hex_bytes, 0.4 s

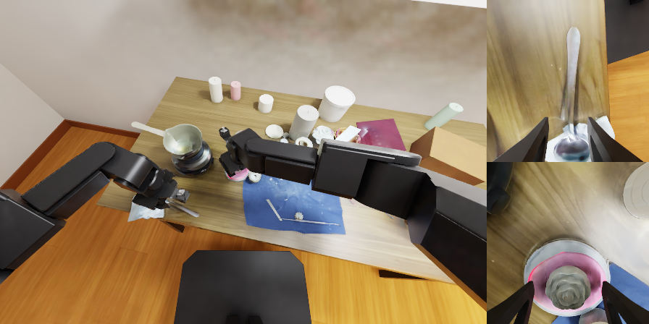R -6 548 302, -9 99 14, 83 0 55, 63. L -204 532 178, 17 98 -5, -33 0 -94, 35. Base. Camera 579, 2 86 51, 100 -2 0

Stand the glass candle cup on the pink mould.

7158316298797D76B15CC800800800800800800A34800800804
